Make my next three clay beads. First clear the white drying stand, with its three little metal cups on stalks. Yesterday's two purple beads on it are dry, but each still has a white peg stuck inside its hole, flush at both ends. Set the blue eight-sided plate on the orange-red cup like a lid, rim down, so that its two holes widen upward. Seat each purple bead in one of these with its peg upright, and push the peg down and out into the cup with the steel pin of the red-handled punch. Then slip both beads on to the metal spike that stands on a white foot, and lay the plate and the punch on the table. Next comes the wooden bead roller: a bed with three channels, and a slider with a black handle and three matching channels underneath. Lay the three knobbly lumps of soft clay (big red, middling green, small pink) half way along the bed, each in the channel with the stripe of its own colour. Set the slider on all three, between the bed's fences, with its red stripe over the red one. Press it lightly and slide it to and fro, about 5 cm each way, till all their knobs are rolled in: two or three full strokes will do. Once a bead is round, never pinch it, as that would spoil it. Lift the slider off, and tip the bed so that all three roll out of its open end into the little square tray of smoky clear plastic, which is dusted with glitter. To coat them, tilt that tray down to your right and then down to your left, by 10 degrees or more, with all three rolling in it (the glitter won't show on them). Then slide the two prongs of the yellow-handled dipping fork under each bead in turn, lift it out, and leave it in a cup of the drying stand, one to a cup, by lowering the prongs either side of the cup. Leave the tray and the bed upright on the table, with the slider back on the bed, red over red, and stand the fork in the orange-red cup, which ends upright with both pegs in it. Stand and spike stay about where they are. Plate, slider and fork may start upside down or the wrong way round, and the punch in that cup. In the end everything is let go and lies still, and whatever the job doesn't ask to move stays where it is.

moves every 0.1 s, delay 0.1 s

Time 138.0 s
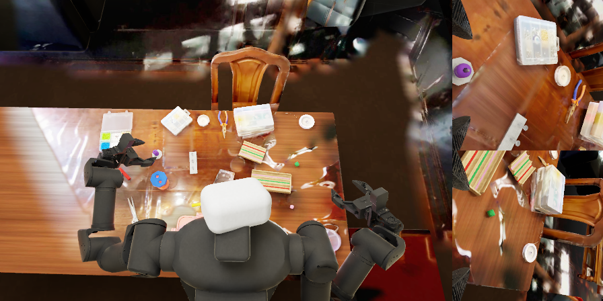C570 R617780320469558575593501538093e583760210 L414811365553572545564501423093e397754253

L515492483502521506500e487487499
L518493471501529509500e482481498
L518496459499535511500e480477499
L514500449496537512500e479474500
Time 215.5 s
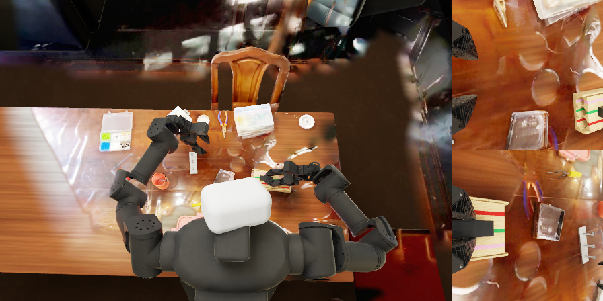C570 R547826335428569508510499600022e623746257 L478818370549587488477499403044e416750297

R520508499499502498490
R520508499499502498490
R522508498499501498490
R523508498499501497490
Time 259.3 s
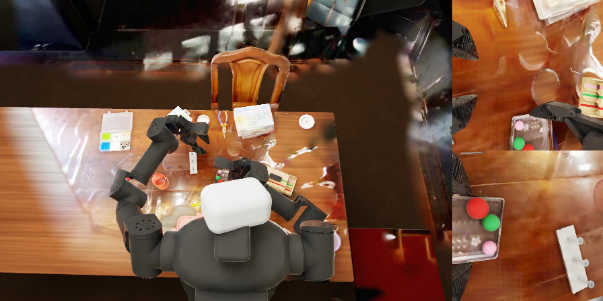C570 R497833337458591505515501599081e578769277 L478818370549587488477499403044e416750297

R501494500500490500490
R501496502501494505490
R501499502501498510490
R503501501500501512490
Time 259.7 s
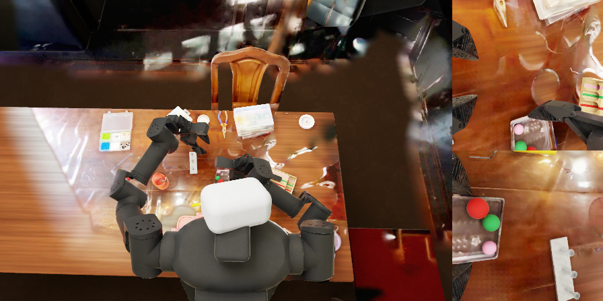C570 R496831337452588502504500600081e583767277 L478818370549587488477499403044e416750297

R502500500500502513490
R501500500500502513490
R503502499499501513490
R503502500499501512490
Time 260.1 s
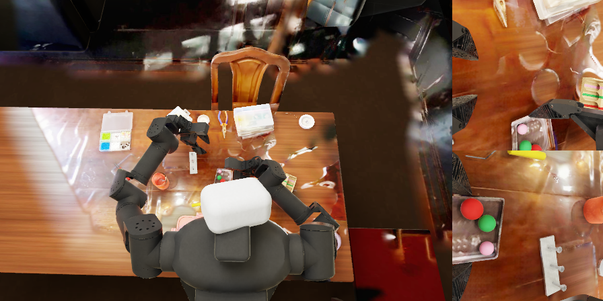C570 R495830337435576502504500600081e587769269 L478818370549587488477499403044e416750297

R504503501500502512490
R502502501500501508490
R505504500e505498498
R501500501500500495490
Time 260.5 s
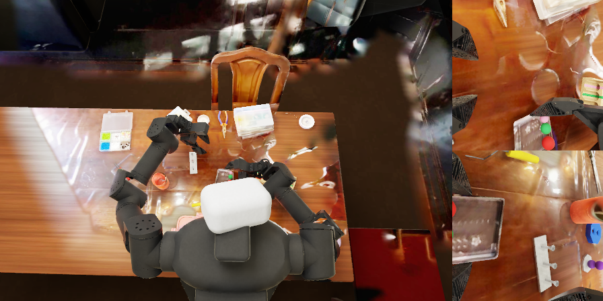C570 R496831337428569503505501600081e589769266 L478818370549587488477499403044e416750297

R500500501500500489490
R495496500501499489490
R494495500501499489490
R496497500501499488490
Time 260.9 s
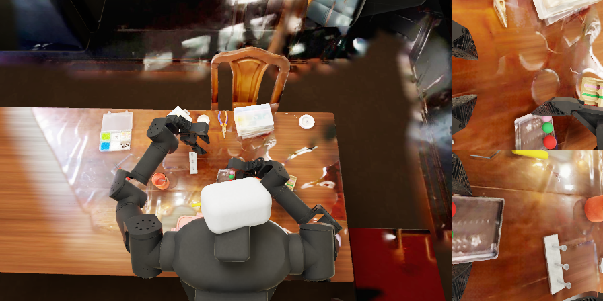C570 R498832337439579503507501600081e588768269 L478818370549587488477499403044e416750297

R495496501501499488490
R496497500501499488490
R496497500501499488490
R496497500500499488490
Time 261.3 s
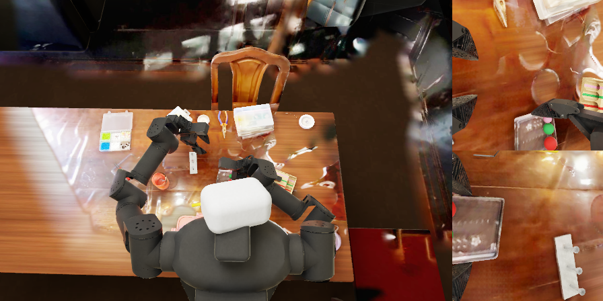C570 R498832337457590503507500600081e582767279 L478818370549587488477499403044e416750297

R496498501500498488490
R497499502501499487490
R498499501501499487490
R497499500501498492490
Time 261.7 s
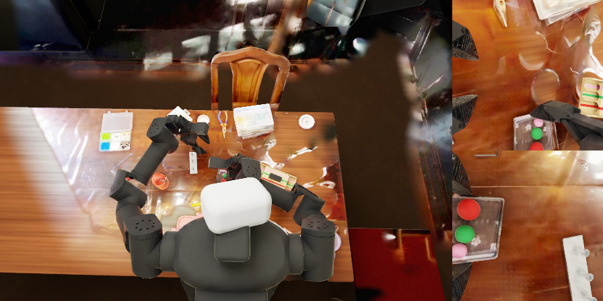C570 R498832336474596502506500600081e576764287 L478818370549587488477499403044e416750297

R499499502501499497490
R500500501500500504490
R499499501500500509490
R501500500500501512490
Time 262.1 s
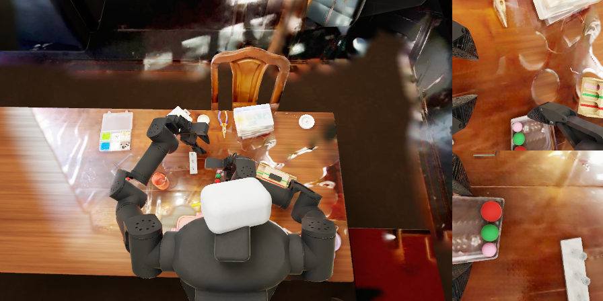C570 R497831337470596503505499600081e576764287 L478818370549587488477499403044e416750297

R500500499500501512490
R501500499499501512490
R501500499500501512490
R502500501500501512490
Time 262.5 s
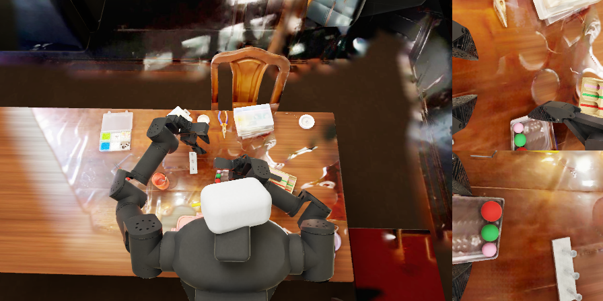C570 R496831337456590503504499600081e582767280 L478818370549587488477499403044e416750297

R501500499499501512490
R502500501500501512490
R503502500500501511490
R504504500499502506490
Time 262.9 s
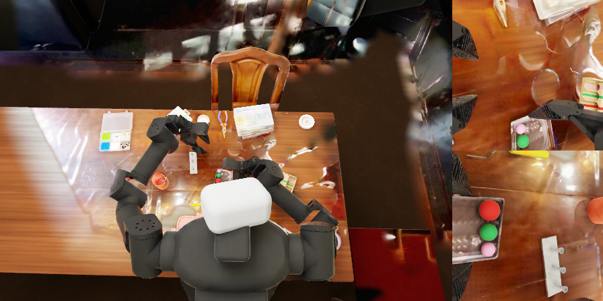C570 R496830337439580504504499600081e587768271 L478818370549587488477499403044e416750297

R503504500499502502490
R500504500500500499490
R500505500500500497490
R499505500500500496490
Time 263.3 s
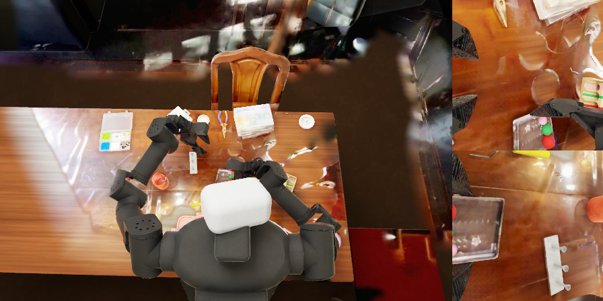C570 R497832337440580504506499600081e588768269 L478818370549587488477499403044e416750297

R498503500500500497490
R498503500499500497490
R499504500499500496490
R498503501500500497490
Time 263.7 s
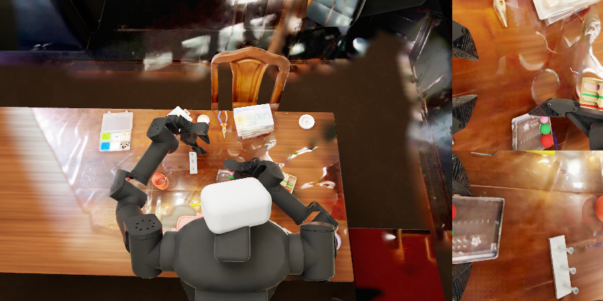C570 R497834337445583504506500600081e586769271 L478818370549587488477499403044e416750297

R498503500
R499503500
R499504501500500499490
R499504500
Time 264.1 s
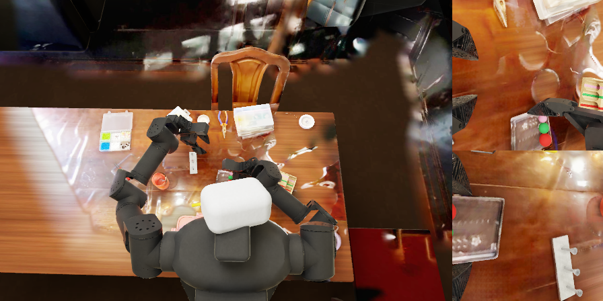C570 R497835337446584503506500600081e585769272 L478818370549587488477499403044e416750297

R499504501500500499490
R499504501
R499503501500500499490
R499502501
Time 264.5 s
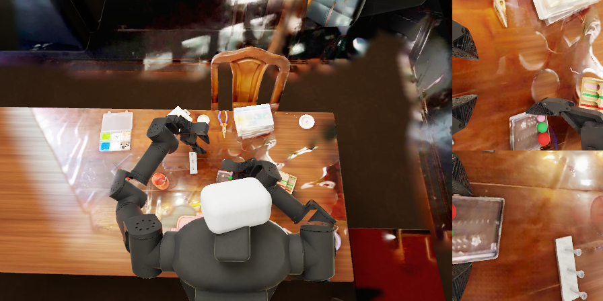C570 R497837337447585503506500600081e585769273 L478818370549587488477499403044e416750297

hold
hold
hold
R500501500500500499514
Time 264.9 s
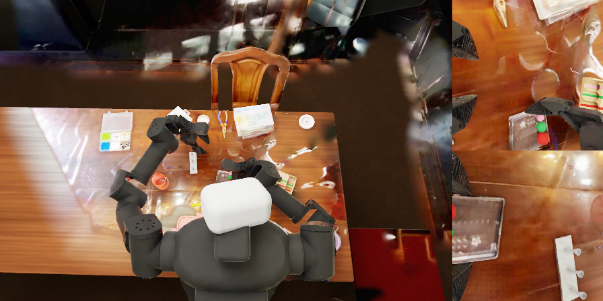C570 R497837337447585503506500600081e584769273 L478818370549587488477499403044e416750297

R500501499500500499512
R500501499500500500511
R500499500500500501506
hold
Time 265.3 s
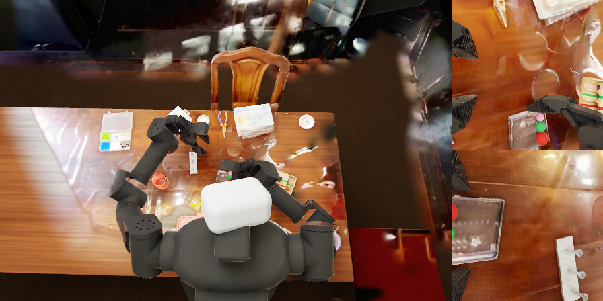C570 R497837337448585503506500600092e584769273 L478818370549587488477499403044e416750297

hold
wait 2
R500477501
R500455500
R496463503
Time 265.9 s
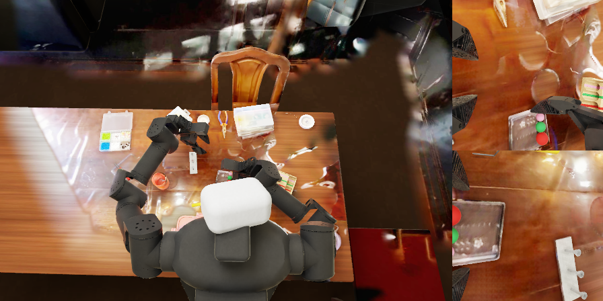C570 R498829336448585503507501600093e585768274 L478818370549587488477499403044e416750297

R497486502
hold
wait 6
R512496502e508498499
R542483505498502501500e530492492
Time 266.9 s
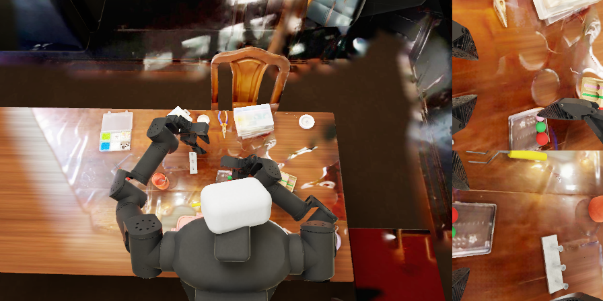C570 R498825337447585503505500600093e590766274 L478818370549587488477499403044e416750297

R575466508498503502500e553482483
R591452507e564472478
R582450501503500498500e558468479
R553462497503498497500e538475485
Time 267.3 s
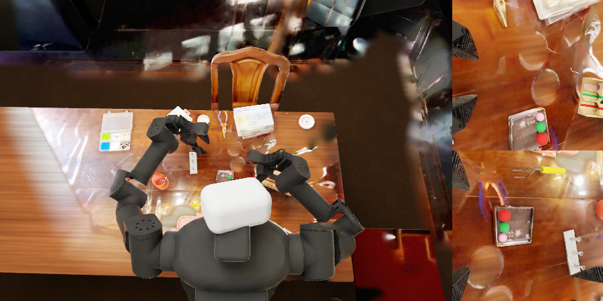C570 R530809337447585503507501600093e606759268 L478818370549587488477499403044e416750297

R521483497e516489493
R503497499
hold
hold
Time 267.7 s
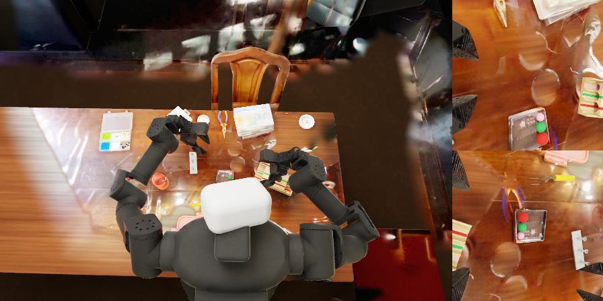C570 R535804336448586503506500600093e613754266 L478818370549587488477499403044e416750297

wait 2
L500500500500500500483
L500500500500500500483
L500500500500500500486
L500500500500500500495
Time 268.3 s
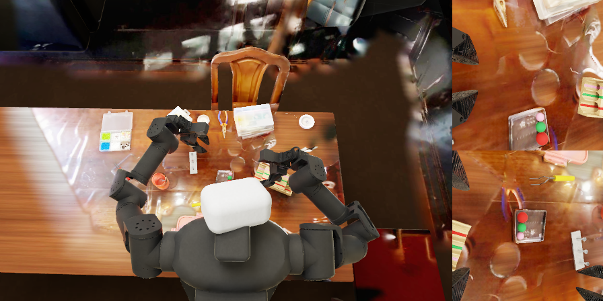C570 R535804336448585503505500600093e613754266 L478818370549587488477499403030e416750297

hold
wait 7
L500500497500499499500e498502496
L499499489500497496500e492508485
L494496478499494493500e484513469
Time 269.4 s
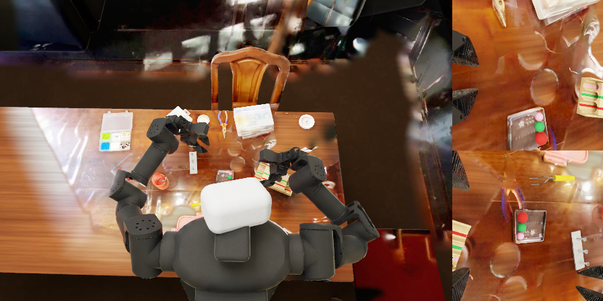C570 R535804336448585503506500600093e613755266 L478817368551585489479500402028e414752293

L487493469499491492500e478515456
L482488464501490493500e474512448
L478484463501491495500e473507446
L478482465502492497500e476501451
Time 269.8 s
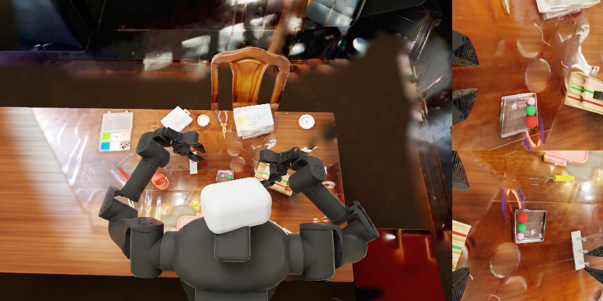C570 R535804336448585503506500600093e613755266 L473814357559580495490501401028e407756280

L481483472502494498500e481498460
L488489480501497500500e488497475
L494495492e495498490
L498499498
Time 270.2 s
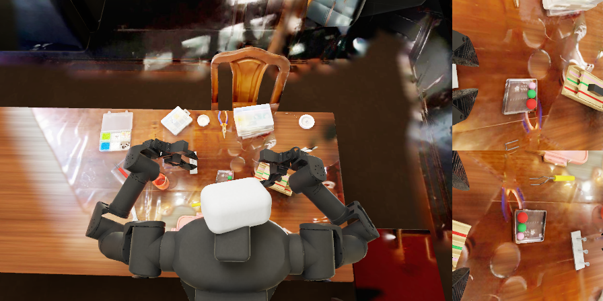C570 R535804336448585503506500600093e613755266 L467808347561579500497503400028e400756266

hold
hold
hold
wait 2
L499503498e498499497
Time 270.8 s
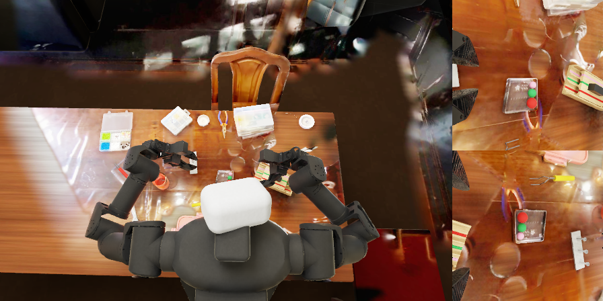C570 R535804336448585503506500600093e613755266 L467808347561579500497503400028e399755265

L497510491501499499500e493496489
L494520479e486491478
L491529467500498500500e480485471
L492531458500497499500e477478466
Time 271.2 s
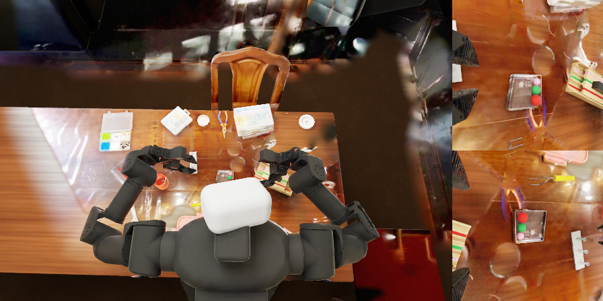C570 R535804336448585503506500600093e613755266 L465815341562578504499506400028e394751258

L494531449499496498500e475471465
L496527445498496497500e475466469
L499522442498496497500e476462475
L501516445497495497500e479462482
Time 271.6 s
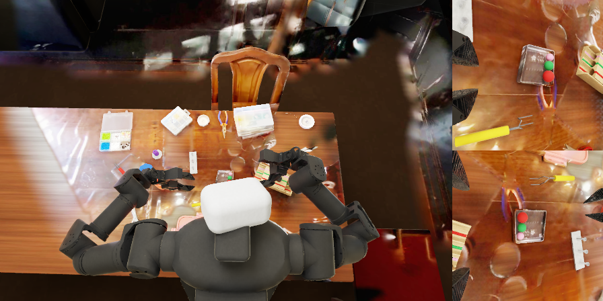C570 R535804336448585503506500600093e613755266 L463825323565575509507506400028e385740248

L503511448496495496500e483465490
L504507457496496496500e487470495
L503504466496497498500e491477499
L503502478497498499500e494486500
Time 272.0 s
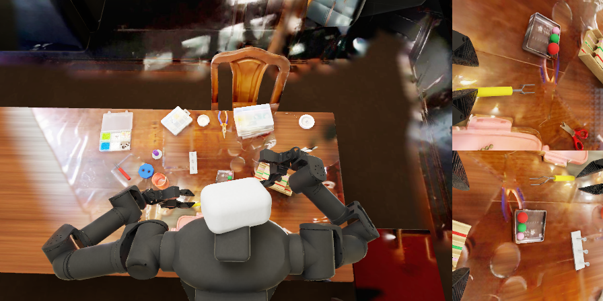C570 R535804336448585503506500600093e613755266 L464828308568573511514502401028e380729244

L502500490e498494500
L501500497
hold
hold
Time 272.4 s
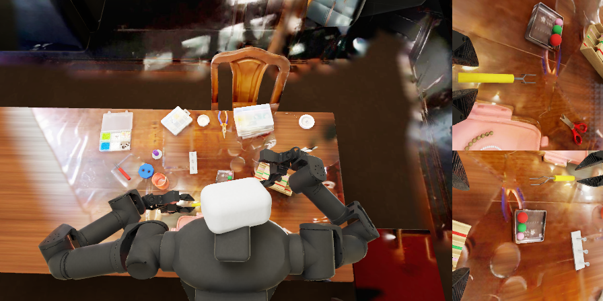C570 R535804336448585503506500600093e613755266 L464828304568572510515500401028e380728244

hold
L505507501e505512496
L518521503e516535492
L527524504500500499500e521541493
L521512503e513525497
L507502502
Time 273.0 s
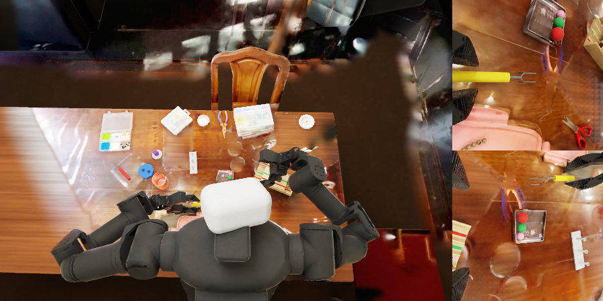C570 R535804336448585503506500600093e613755266 L471835304569572510514500401028e383736242

hold
hold
hold
L500501500500500501472
L500501500500500500472
